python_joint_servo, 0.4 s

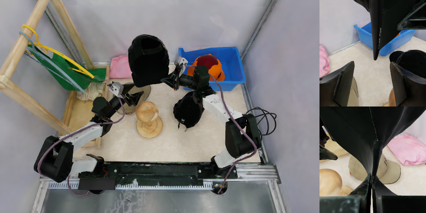R joints 20 90 62 27 -49 -1, 386 -35 295, 37 93 -1, 93 -37 -1, 1. L joints -22 73 30 54 21 -5, 347 98 270, 71 -68 18, -69 -72 2, 59. Camera -166 -38 983, 50 2 -87, 1 -100 -2
right.servo_j([0.346, 1.576, 1.077, 0.476, -0.857, -0.017])
right.gripper.move(0.001)
left.servo_j([-0.387, 1.275, 0.526, 0.939, 0.374, -0.093])
left.gripper.move(0.059)

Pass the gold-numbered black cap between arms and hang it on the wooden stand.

right.gripper.move(0.000)
left.servo_j([-0.428, 1.347, 0.619, 0.980, 0.337, -0.073])
left.gripper.move(0.060)
